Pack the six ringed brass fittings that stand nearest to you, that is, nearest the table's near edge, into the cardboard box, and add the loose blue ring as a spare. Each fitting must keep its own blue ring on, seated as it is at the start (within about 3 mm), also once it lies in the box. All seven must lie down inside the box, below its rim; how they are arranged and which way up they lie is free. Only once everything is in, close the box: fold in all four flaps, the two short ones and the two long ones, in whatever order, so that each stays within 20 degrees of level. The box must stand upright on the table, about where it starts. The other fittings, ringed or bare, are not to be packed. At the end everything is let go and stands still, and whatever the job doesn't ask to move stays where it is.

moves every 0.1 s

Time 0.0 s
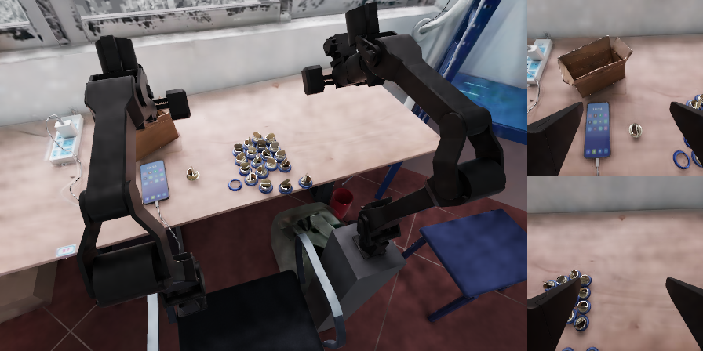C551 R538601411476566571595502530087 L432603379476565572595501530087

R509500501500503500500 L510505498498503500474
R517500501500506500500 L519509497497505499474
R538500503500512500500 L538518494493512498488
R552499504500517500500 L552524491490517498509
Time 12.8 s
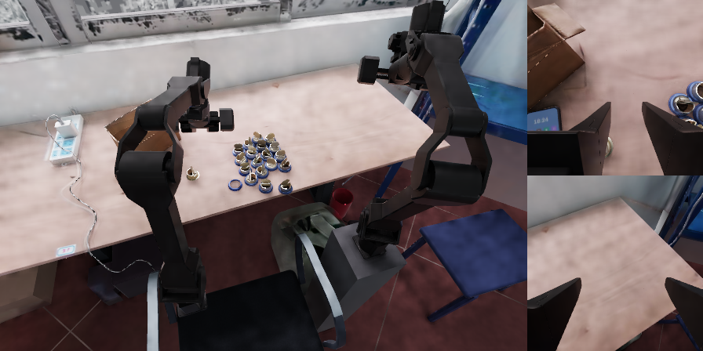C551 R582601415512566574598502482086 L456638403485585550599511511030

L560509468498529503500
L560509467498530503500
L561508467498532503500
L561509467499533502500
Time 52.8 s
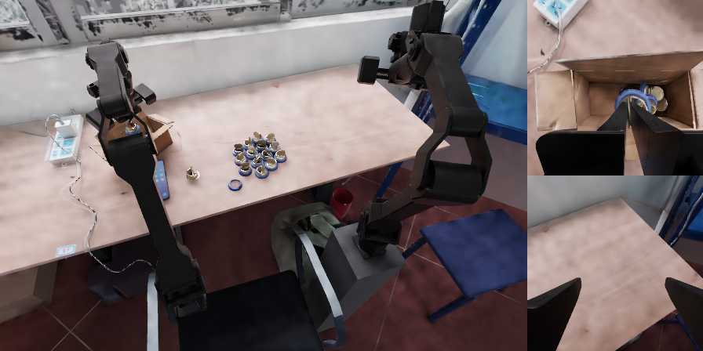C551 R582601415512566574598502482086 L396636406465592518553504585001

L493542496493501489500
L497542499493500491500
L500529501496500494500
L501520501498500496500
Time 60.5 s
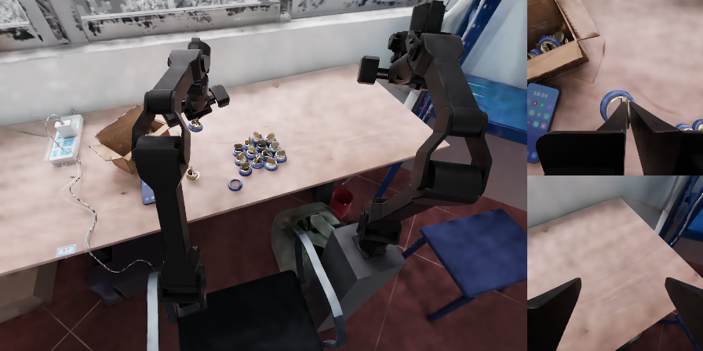C551 R582601415512566574598502482086 L448632411473588538582500557001

L440487526505476506500
L445491524505478505500
L449493522505480505500
L464496515505486504500
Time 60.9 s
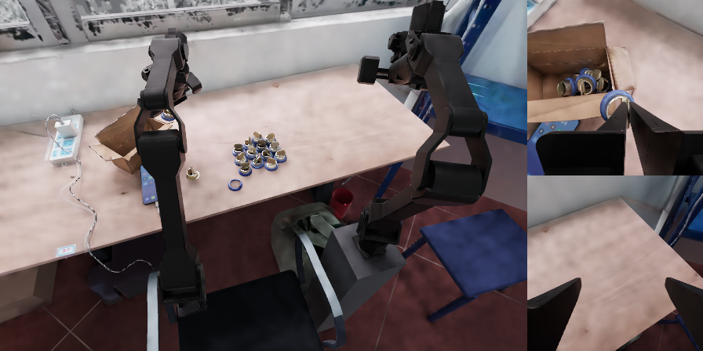C551 R582601415512566574598502482086 L424630422454583532559502581001

L478497510506492503500
L492499505504497501500
L497498503
L499498501
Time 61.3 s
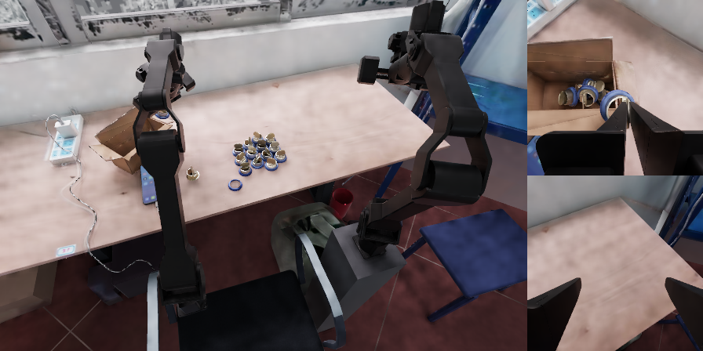C551 R582601415512566574598502482086 L420630424451581533555500584001

L499498500
hold
hold
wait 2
L492500494498500499507
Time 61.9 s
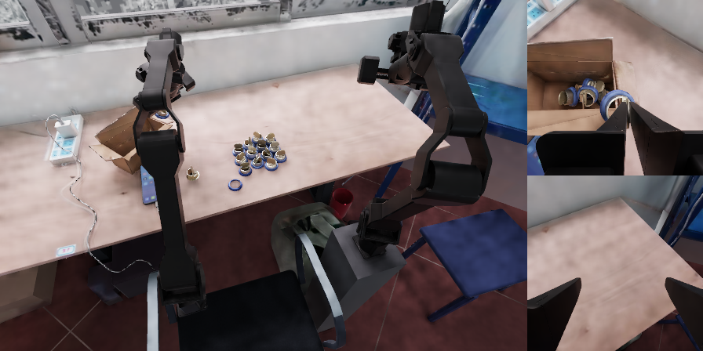C551 R582601415512566574598502482086 L420629424451581533555500584001

L485502487496500498500
L468502473494500495500
L455503463491500493500
L449505457490500491500
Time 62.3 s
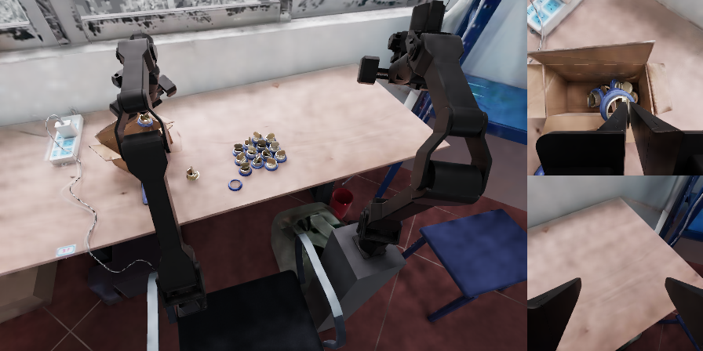C551 R582601415512566574598502482086 L408630415456586526554502584001

L448506457491499490500
L461517467492500489500
L471528476493500489500
L486541489493500489500
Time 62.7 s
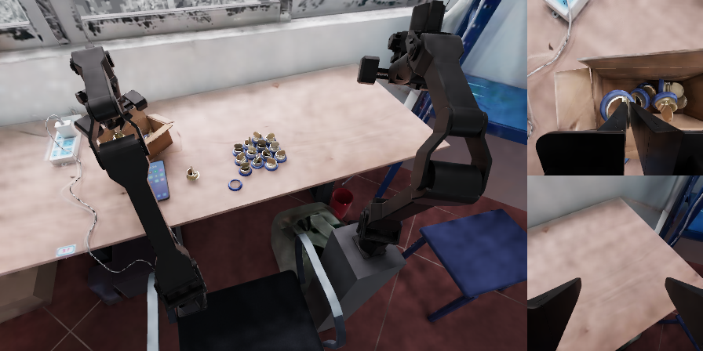C551 R582601415512566574598502482086 L392635400469594515554504584001

L495547497493500489500
L499537500495500493500
L500525501497500495500
L499517500
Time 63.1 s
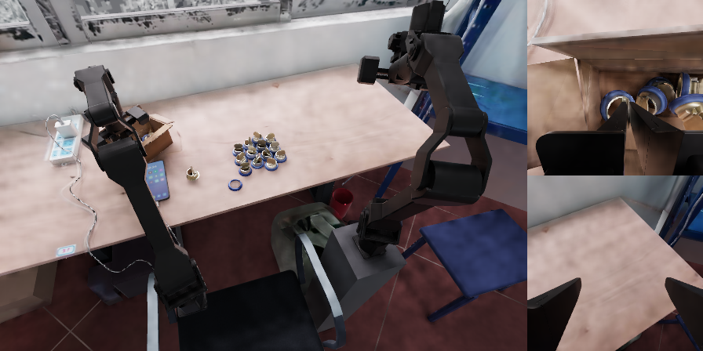C551 R582601415512566574598502482086 L391651399480598508554504584001

L500515501
L501514500
L500511500
L500507500500500500514
